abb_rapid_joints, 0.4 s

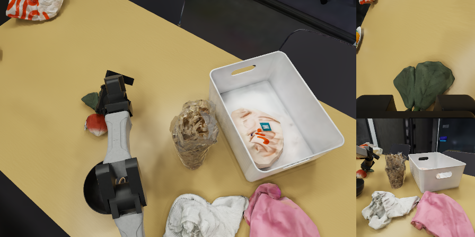R joints 43 151 129 -20 -27 31, 400 501 36, 18 78 -61, 47 -61 -64, 15. Camera 157 4 863, 39 24 -89, 51 -86 -1
MoveAbsJ [42.7,151.3,128.5,-20.0,-26.8,31.0], vmax, fine, tool0;
g_MoveTo 14.6;

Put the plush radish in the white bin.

MoveAbsJ [41.6,136.9,115.9,-22.6,-27.2,29.6], vmax, fine, tool0;
g_MoveTo 2.4;
